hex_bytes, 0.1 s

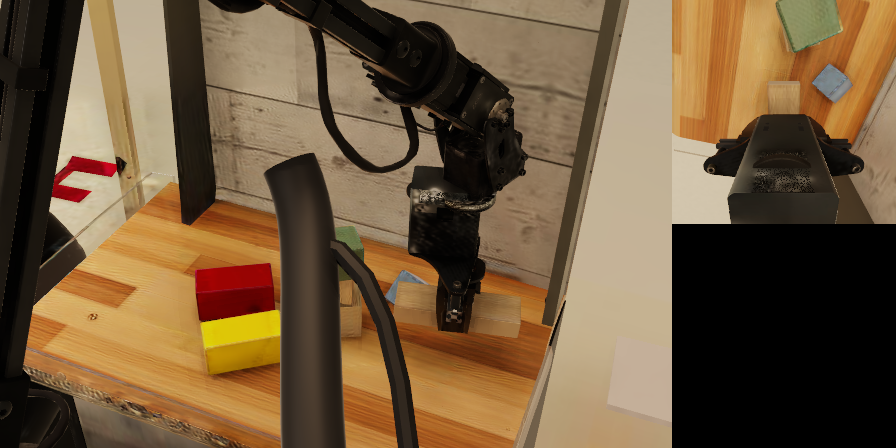R 87 403 453, 1 100 1, 17 -1 99, 28. Camera 453, 0 59 81, 100 0 0

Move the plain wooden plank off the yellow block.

7FC8038467F77FA7FEAC0
